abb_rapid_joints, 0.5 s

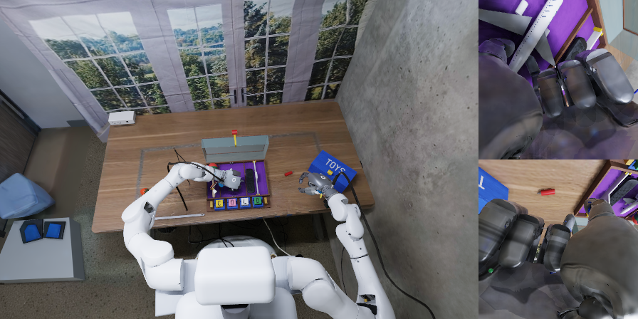R joints -100 -43 37 -137 -15 -11 36, 426 -299 190, 12 40 -91, -96 29 0, 22, tips -43 -151 240, -40 -180 240, -15 -141 140, 8 -146 132, 23 -149 128. L joints 8 38 61 -87 92 -52 9, 511 26 27, 51 0 -86, 6 -100 3, 22, tips -60 145 230, -59 172 229, -27 144 136, -6 144 133, 13 147 129. Camera -112 -8 1353, 51 0 -86, 0 -100 0
T_ROB_R: MoveAbsJ [-100.2,-42.6,37.3,-137.5,-15.3,-11.3,36.4], vmax, fine, tool0;
T_ROB_R: g_MoveTo 22.1;
T_ROB_R: Set_thumb [-42.9,-150.9,240.0];
T_ROB_R: Set_index [-40.2,-179.7,239.6];
T_ROB_R: Set_middle [-14.6,-140.6,139.9];
T_ROB_R: Set_ring [8.3,-145.9,132.0];
T_ROB_R: Set_little [23.1,-149.1,128.3];
T_ROB_L: MoveAbsJ [8.3,37.7,61.2,-86.6,91.8,-52.3,9.5], vmax, fine, tool0;
T_ROB_L: g_MoveTo 22.0;
T_ROB_L: Set_thumb [-60.2,144.6,230.2];
T_ROB_L: Set_index [-59.4,172.2,229.4];
T_ROB_L: Set_middle [-27.3,143.9,136.2];
T_ROB_L: Set_ring [-5.5,143.5,133.5];
T_ROB_L: Set_little [13.2,146.7,129.0];

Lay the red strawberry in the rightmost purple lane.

T_ROB_R: g_MoveTo 24.8;
T_ROB_R: Set_thumb [-42.7,-151.4,239.8];
T_ROB_R: Set_index [-40.0,-179.1,239.4];
T_ROB_L: MoveAbsJ [6.7,39.1,58.9,-89.7,86.1,-55.5,4.5], vmax, fine, tool0;
T_ROB_L: g_MoveTo 24.9;
T_ROB_L: Set_thumb [-59.9,145.2,230.0];
T_ROB_L: Set_index [-59.2,171.9,229.3];
T_ROB_L: Set_ring [-5.5,143.6,133.4];
T_ROB_L: Set_little [13.2,146.7,128.9];
